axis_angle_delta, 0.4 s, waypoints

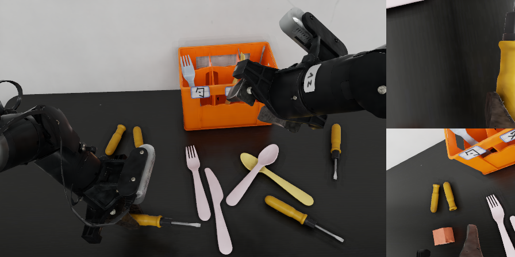R 371 -35 212, 56 46 -69, -10 -78 -61, 54. L 277 155 46, -9 -39 -92, -98 19 1, 17. Camera 22 38 557, 66 2 -75, -1 -100 -4

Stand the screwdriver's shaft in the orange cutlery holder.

right rotation: 0.59 0.43 -0.69 0.1; gripper: 5.5
left position: 5.2 -6.1 6.2; rotation: -0.63 0.24 0.73 34.5; gripper: 0.0
